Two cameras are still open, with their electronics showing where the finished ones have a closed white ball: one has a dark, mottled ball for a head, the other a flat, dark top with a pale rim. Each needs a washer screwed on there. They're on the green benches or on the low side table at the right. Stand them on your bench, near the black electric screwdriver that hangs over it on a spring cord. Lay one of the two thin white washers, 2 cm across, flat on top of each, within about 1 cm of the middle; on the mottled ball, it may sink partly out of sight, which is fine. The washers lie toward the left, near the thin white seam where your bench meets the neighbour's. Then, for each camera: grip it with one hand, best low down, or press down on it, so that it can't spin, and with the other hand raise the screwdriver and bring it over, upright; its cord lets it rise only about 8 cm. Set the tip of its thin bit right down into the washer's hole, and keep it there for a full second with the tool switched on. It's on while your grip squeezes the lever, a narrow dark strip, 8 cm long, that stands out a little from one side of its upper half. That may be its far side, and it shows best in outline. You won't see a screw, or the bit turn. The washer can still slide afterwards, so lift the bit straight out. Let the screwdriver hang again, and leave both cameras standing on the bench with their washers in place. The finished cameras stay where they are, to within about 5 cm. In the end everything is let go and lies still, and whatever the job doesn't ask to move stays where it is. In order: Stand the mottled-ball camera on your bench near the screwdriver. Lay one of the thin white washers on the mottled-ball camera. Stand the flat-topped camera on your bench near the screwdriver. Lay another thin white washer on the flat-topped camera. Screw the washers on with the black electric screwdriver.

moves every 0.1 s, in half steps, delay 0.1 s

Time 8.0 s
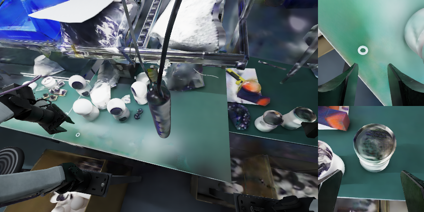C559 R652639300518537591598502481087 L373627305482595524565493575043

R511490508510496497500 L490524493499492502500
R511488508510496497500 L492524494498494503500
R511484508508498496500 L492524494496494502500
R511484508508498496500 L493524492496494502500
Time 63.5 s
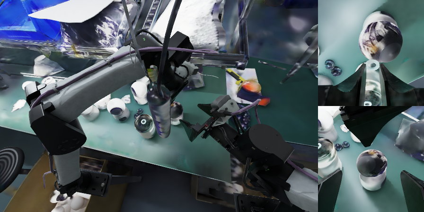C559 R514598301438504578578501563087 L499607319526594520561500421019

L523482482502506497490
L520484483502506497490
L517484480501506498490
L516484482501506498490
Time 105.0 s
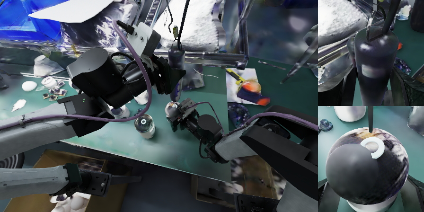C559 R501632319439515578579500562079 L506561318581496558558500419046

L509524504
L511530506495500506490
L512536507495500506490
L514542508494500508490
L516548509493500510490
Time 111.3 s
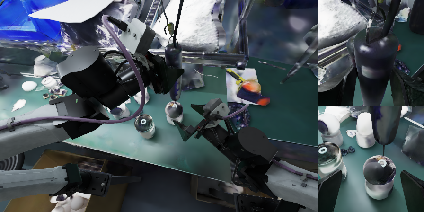C559 R508600301433499575575500567087 L504557317581494558558500419046

R462524467485486487500 L500488500
R443514470488484489500 L500492500
R443510473492486491500 L500494500
R442514477493486492500 L500496500
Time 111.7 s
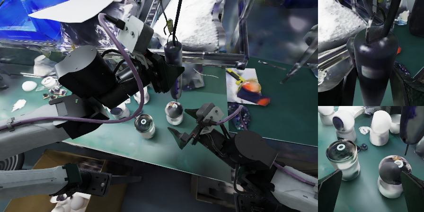C559 R501598295427501569569500573087 L504556317581492558558500419046

R449528485492490491500
R449532488491490488500
R457528491492492491500
R465524494493494492500
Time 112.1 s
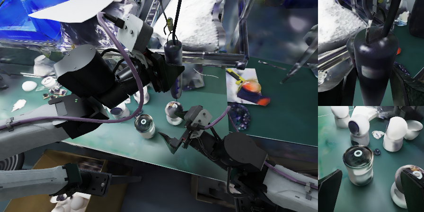C559 R493596292422500563563500578087 L504556317581491558558500419046

R468528493493494492500
R470528493494494491500
R472524494493494492500
R474520495495494494500
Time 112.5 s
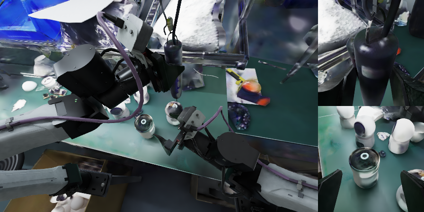C559 R490596290420501561561500580087 L504555317581491558558500419046

R476524495495496494500
R475528494494496491500
R475526494495494494500
R478522496495496494500
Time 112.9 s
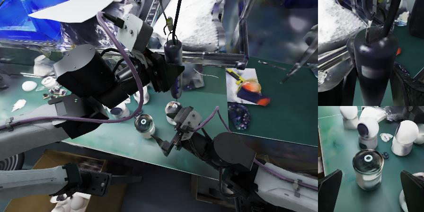C559 R487596290419501559559500581087 L504555317581491558558500419046

R484524498495498494500
R487522498495498494500
R488522499495498494500
R487522501495498494500
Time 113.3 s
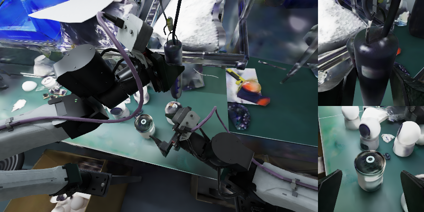C559 R486596289419501558558500581087 L504555317581491558558500419046

R487522501495498494500
R491522498495498494500
R495520496496498495500
R498514499
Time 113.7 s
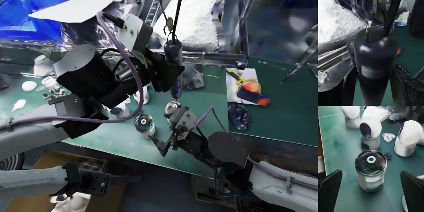C559 R485597290419502558558500581087 L504555317581491558558500419046

R500514500
R500510500
R501506498
hold
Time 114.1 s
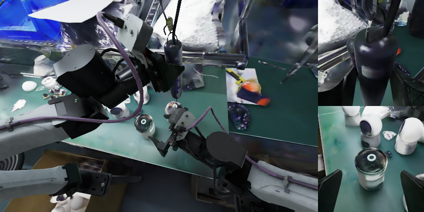C559 R485598290419503558558500582087 L504555317581491558558500419046

hold
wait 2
L492500497
L488500493
L469500485500498500490
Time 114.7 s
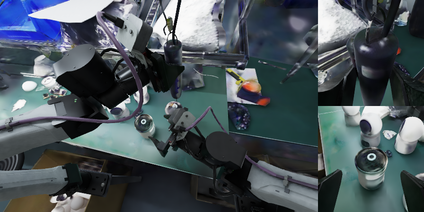C559 R485598290419504558558500582087 L504555316581491558558500419046

L452502477
L439510472500496500490
L433516473
L435520477498494503490
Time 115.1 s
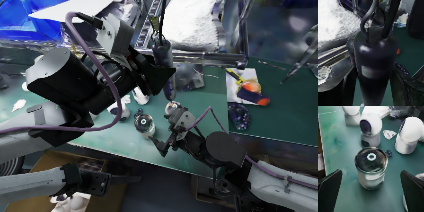C559 R485598290419504558558500582087 L497552312581490558558500419046

L434516479498494503490
L435514477498494503490
L436512475
L455512487
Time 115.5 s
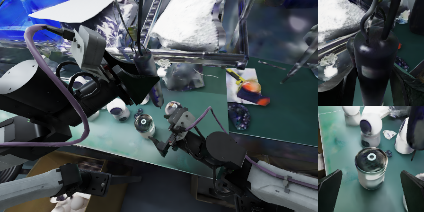C559 R485598289419504558558500582087 L487553307580492560560500420046

L462512487499496502490
L467512488
L469512487499498502490
L470512490
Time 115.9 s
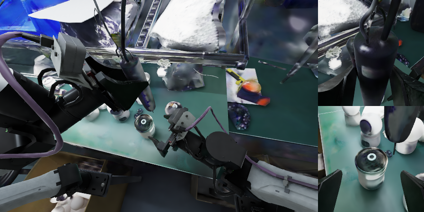C559 R485598289419504558558500582087 L480553303579493561561500421046

L475512494498498503490
L478512493
L484512495
L485512497
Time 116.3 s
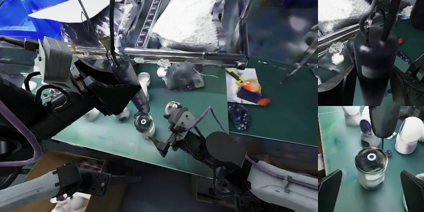C559 R485598289419504558558500582087 L476553301579494561562500421046

L485512497499498502490
L485512497
L488514496
L491514498
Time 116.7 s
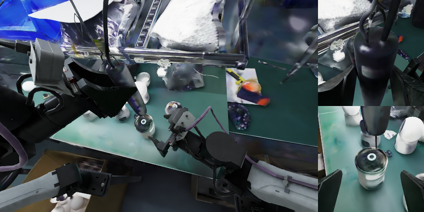C559 R485598289419504558558500582087 L474553300579495562562500421046

L494514501
L498514503
L499514504
L499514504
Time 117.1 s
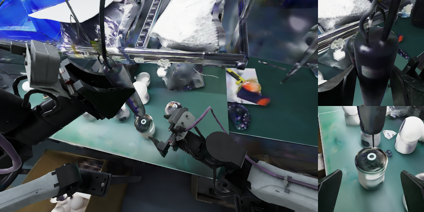C559 R485599289419504558558500582087 L473553299579495562562500421046

L499514504
L499514504
L501514506
L501514506
L501514506
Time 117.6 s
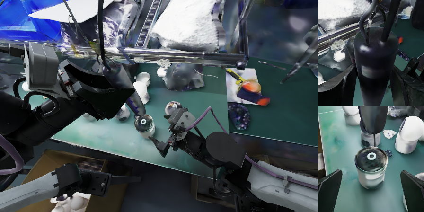C559 R485599289419504558558500582087 L473553299578493562562500421046

L502514504
L502514501
L502512501
L502512501
L502512501
L500510500
L500508500
L500508500
L501508498
L501508498
L501508498
L501506498
L501506498
L501504498
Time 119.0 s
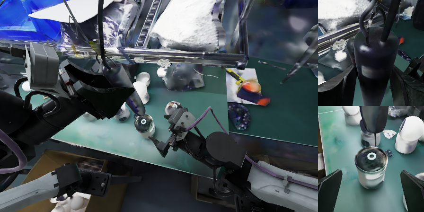C559 R485599289419504558558500582087 L473553300578493562563500422046

L501504498
hold
hold
hold
hold
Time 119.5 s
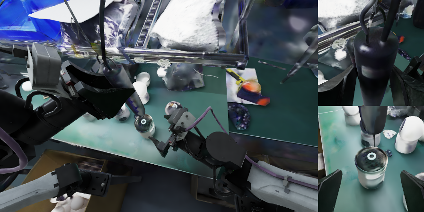C559 R485599289419504558558500582087 L473554300578494562563500422046

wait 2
R498510503 L499500502500498500490
R494522505498500499500 L495502506499496502490
R486550509 L495508506
R477574515498500496500 L497514508498496503490
R481566513 L497514508
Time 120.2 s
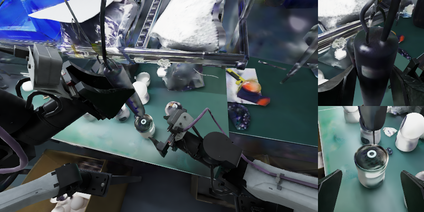C559 R484606290419508558558500582087 L473554300578495562563500422046

R478556516 L498520506496496505490
R473544520505500506500 L497524508496496505490
R474538518505500506500 L497522508496496505490
R465536524505500506500 L498524509496496505490
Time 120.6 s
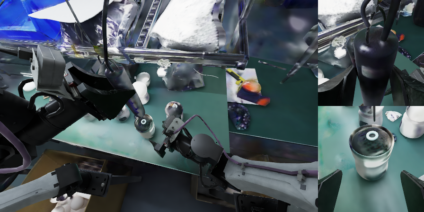C559 R482618291419513557558500582087 L473556300578496562563500422046

R455522531507500510500 L498524509496496505490
R442520539509500512500 L498524509496496505490
R440518541507500510500 L498524509496496505490
R455502531507500510500 L498520509496496505490
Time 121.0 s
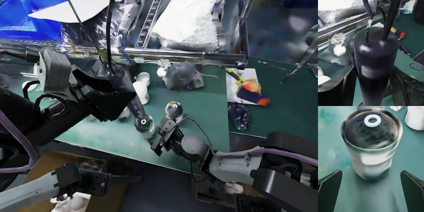C559 R477628294419515557558500582087 L473558300578498563563500422046

R457494531507500510500 L498516509496496505490
R461494529506500509500 L498516509498496503490
R459500529505500506500 L498516509
R468502523504500505500 L498514509
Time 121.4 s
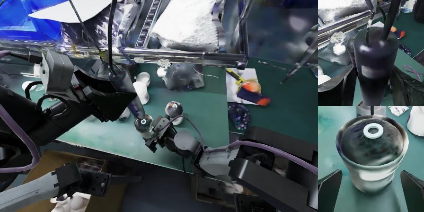C559 R472629298419513557558500582087 L473558300578498563563500422046

R473504520 L498514509
R476508519 L498510506
R476510519 L498508506
R476512519 L498504503
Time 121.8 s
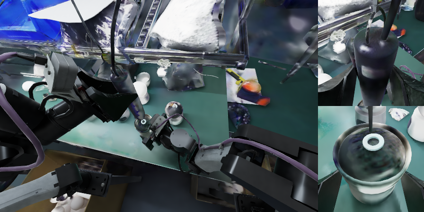C559 R469629300419511557558500582087 L473560300578500563563500422046

R478512516 L498500503
R481512516 L498498503
R482514514 L498496503
R483512513 L499496502
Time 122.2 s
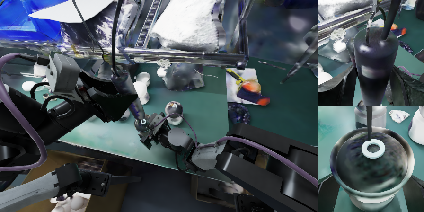C559 R467629301419510557558500582087 L473561301577500563563500423046

R487512511
R488512509
R491514508
R491514508
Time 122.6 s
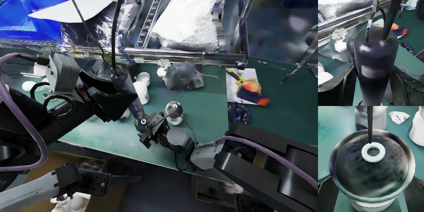C559 R466629302419510557558500582087 L473561301577500564564500423046

R491514508
R492512507500500500494
R496506505500500500494
hold
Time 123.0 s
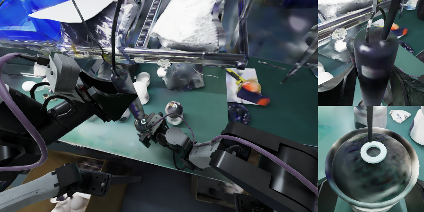C559 R465631303419510557558500582084 L472561301577500564564500423046

hold
hold
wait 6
R498500499500500500485
R498500499500500500485
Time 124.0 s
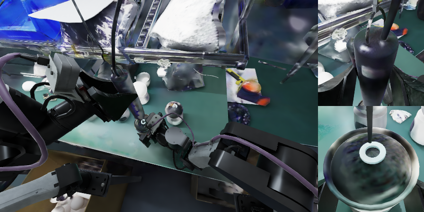C559 R465631303419510557558500582080 L472561301577500564564500423046

R500500500500500500487
R502500501500500500487
R500500500500500500487
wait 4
L500502503499500502490
L501508506
L505514506496500505490
L505518506496500505490
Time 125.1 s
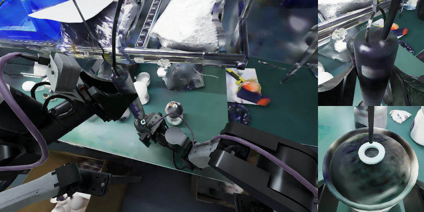C559 R465631303419510557558500582080 L473561301577501564564500423046

L505520506495500506490
L505520506494500505490
L505520506494500505490
L505522506494500505490
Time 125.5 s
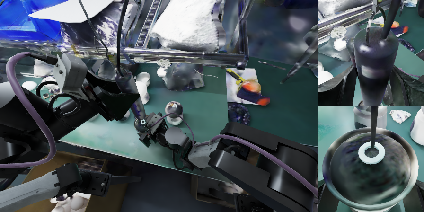C559 R465631303419510557558500582080 L474562302577503564564501423046

L502520504495500504490
L500518503
L499514502
L499514502
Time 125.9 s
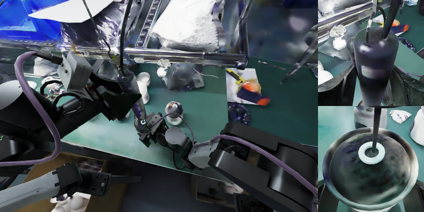C559 R465631303419510557558500582080 L474563303577504564564501423046

L499514502
L499514502
L499514502
L499514502
L499514502
L500512500
L500512497
L500512497
L500510497
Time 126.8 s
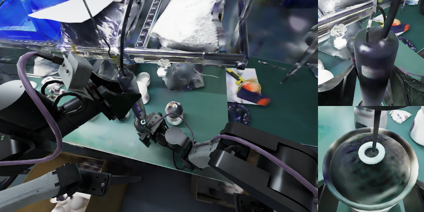C559 R465631303419510557558500582080 L474564303576505564564501424046

L501504498
hold
hold
hold
hold
hold
hold
L500502497
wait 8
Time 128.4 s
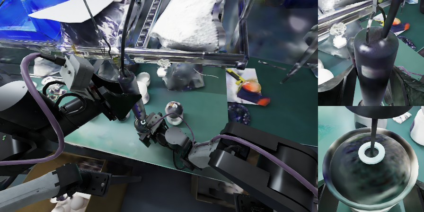C559 R465631303419510557558500582080 L474564303577505564564500423046

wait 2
L497496500503500500490
L497490500
L497488498504500498490
L495484496505500496490
L492476494506500495490
L489470492508498493490
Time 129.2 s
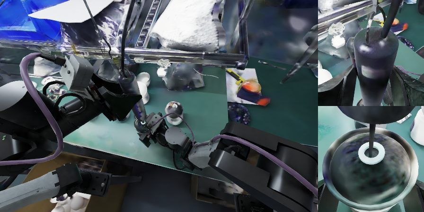C559 R465631303419510557558500582080 L474565303577505564564500423046

R500500500500500500514 L484462488512498491490
L482452487514498488490
R500500500500500500507 L481444486515498486490
L482438487516498485490
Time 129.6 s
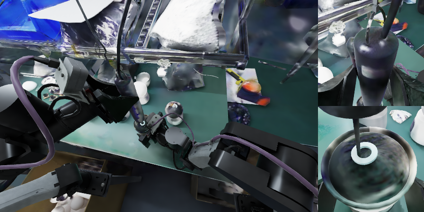C559 R465631303419510557558500582087 L472564301577505564564500423046

L486434489516498485490
L486432492517498483490
R509496494 L491434496517498483490
R516492489 L492436497517498483490
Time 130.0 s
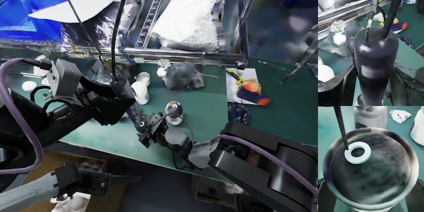C559 R465631303419510557558500582087 L470564300577505564564500423046

R536482474 L494438498516498485490
R556472461 L494438498516498485490
R568444455 L494438498516498485490
R565414459507502510500 L494438498516498485490
